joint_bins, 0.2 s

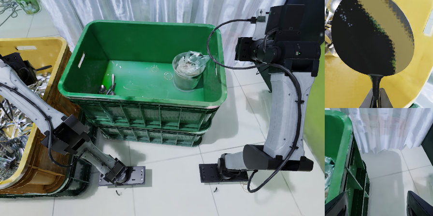R joints -4 81 117 -75 0 0, 330 -254 522, 78 -6 -62, -8 -100 0, 59. L joints 51 107 140 -88 25 -68, 309 493 470, 66 14 -74, 68 30 67, 5. Camera -120 33 941, 48 0 -87, -3 -100 -2

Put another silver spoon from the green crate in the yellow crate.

128 128 128 128 128 128 156 124 129 92 141 117 129 0
